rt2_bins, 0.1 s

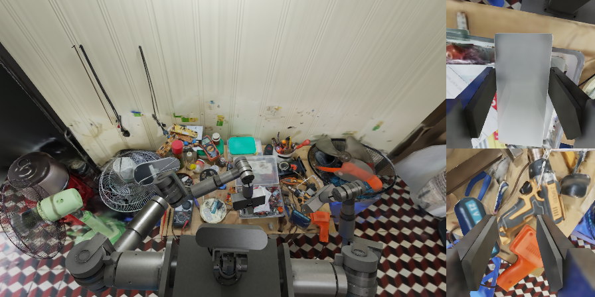R 376 -418 206, 29 1 -96, 62 -76 18, 26. L 327 -116 163, -11 -13 -99, -23 97 -10, 35. Camera -84 26 1330, 55 0 -83, 4 -100 3

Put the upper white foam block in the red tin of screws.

0 128 128 128 128 128 128 172 129 129 132 128 128 128 159
